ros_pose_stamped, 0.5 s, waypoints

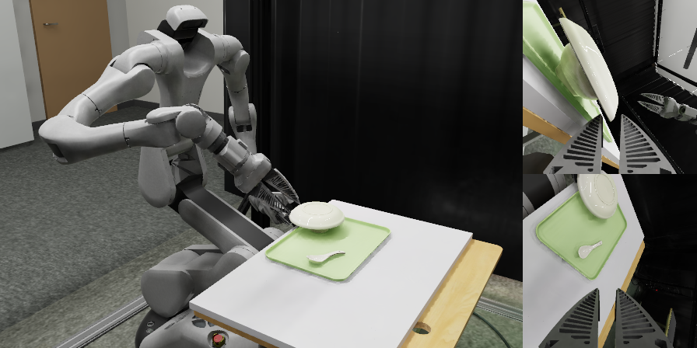R 346 -172 221, 54 49 -68, 51 46 73, 27. L 180 89 42, 75 -63 20, -43 -24 87, 28. Base. Camera 982 -1216 750, -54 77 -34, 82 57 0
right_pose: {position: {x: 0.3461, y: -0.1716, z: 0.2211}, orientation: {x: 0.373, y: 0.839, z: 0.362, w: 0.162}}
right_gripper: {position: 0.0273}
left_pose: {position: {x: 0.1796, y: 0.0885, z: 0.0423}, orientation: {x: 0.622, y: 0.123, z: 0.483, w: 0.604}}
left_gripper: {position: 0.0282}
base: {forward: 0.0000, left: 0.0000, turn_left: 0.000}

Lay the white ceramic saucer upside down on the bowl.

right_pose: {position: {x: 0.3461, y: -0.1716, z: 0.2212}, orientation: {x: 0.372, y: 0.840, z: 0.362, w: 0.160}}
right_gripper: {position: 0.0276}
left_pose: {position: {x: 0.1316, y: 0.1258, z: 0.0585}, orientation: {x: 0.732, y: 0.009, z: 0.515, w: 0.446}}
left_gripper: {position: 0.0600}
